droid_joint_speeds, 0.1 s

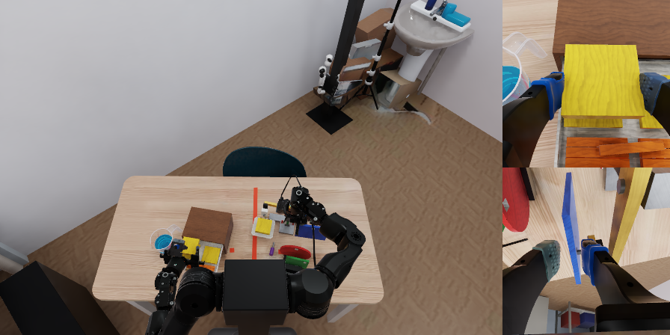R joints 75 43 -79 82 64 38 -85, 321 -179 206, 3 -22 -97, 98 -20 8, 21. L joints 32 -30 -15 99 -31 -19 10, 232 254 143, 82 -15 -55, -17 -99 2, 63. Camera -180 -2 1279, 57 1 -82, 1 -100 -1

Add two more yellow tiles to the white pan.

[0.00, 0.00, 0.00, 0.00, 0.00, 0.00, 0.00, 0.77, -0.20, 0.20, 0.48, 0.29, 0.32, 0.31, 0.27, 0.48]
